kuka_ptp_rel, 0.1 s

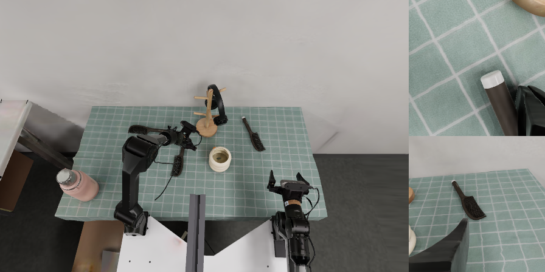R joints -2 0 2 5 21 0, 175 -299 210, 94 -3 -35, -4 -100 -3, 100. L joints -25 121 -63 -9 14 18, 394 113 17, 32 -21 -92, -55 -83 -1, 0. Camera -131 20 1099, 47 1 -88, 3 -100 1

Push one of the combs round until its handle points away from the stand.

L: PTP_REL {A1 1.74, A2 -0.45, A3 0.76, A4 1.34, A5 0.42, A6 0.50}
